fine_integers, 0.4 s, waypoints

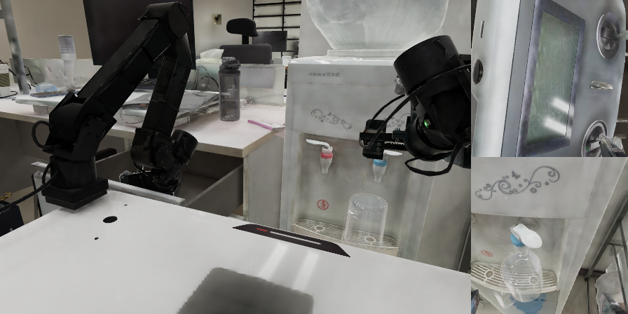R 249 -164 72, 87 9 -48, 11 -99 1, 88. L 295 373 -123, 56 54 -63, 48 41 77, 88. Camera -304 -110 230, 86 40 -33, 42 -91 0
24906,-16421,7174,-26567,-1455,-15771,8750,29488,37289,-12343,10613,23544,11400,8771

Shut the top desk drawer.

24944,-16400,7080,-26591,-1450,-15788,8748,27851,34876,-11343,10887,24250,10174,8767
